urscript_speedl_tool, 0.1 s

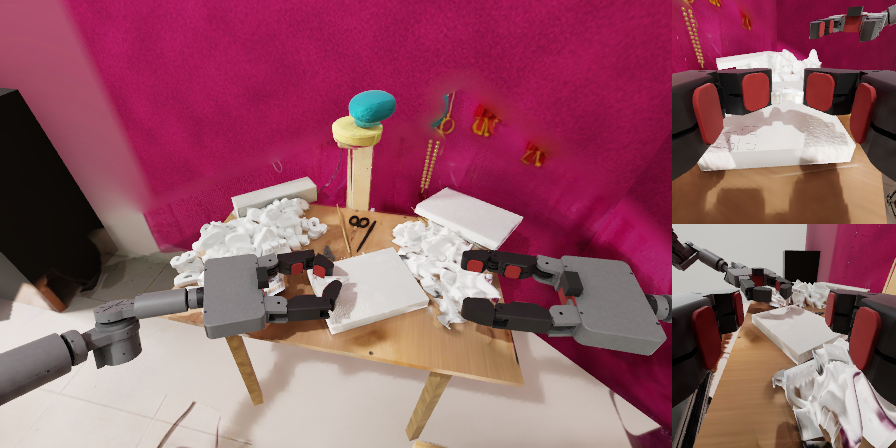R 274 519 416, -95 13 28, 28 0 96, 106. L 4 578 480, 95 12 28, 28 4 -96, 3. Base. Camera 668, 0 65 76, 100 0 0

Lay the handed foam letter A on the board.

speedl(in_tool([0.000, 0.000, 0.000, 0.00, 0.00, 0.00]), a=5) # right
rq_move(1) # right
speedl(in_tool([-0.154, 0.021, 0.028, -0.03, -0.07, 0.02]), a=5) # left
rq_move(255) # left
set_base([0.000, 0.000, 0.00])
